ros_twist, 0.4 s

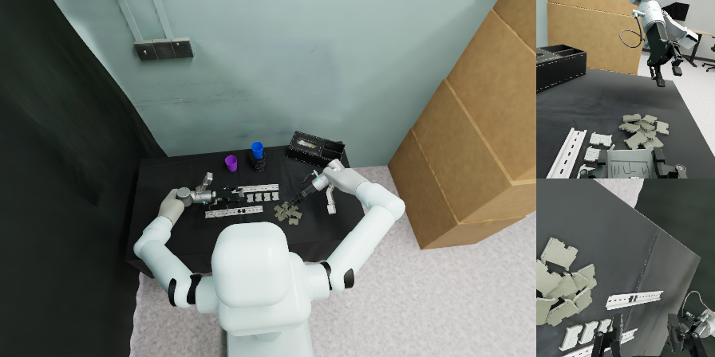R 393 -170 155, -26 76 -59, -35 50 79, 46. L 475 75 145, 3 -99 -15, -98 -6 19, 47. Camera -177 -25 1336, 52 -3 -85, -10 -100 -2

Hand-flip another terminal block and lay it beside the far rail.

right_twist: {linear: {x: 0.008, y: -0.063, z: -0.091}, angular: {x: -0.42, y: -0.48, z: 0.39}}
right_gripper: {position: 0.047}
left_twist: {linear: {x: 0.058, y: 0.028, z: -0.091}, angular: {x: 0.65, y: -0.12, z: -0.13}}
left_gripper: {position: 0.036}
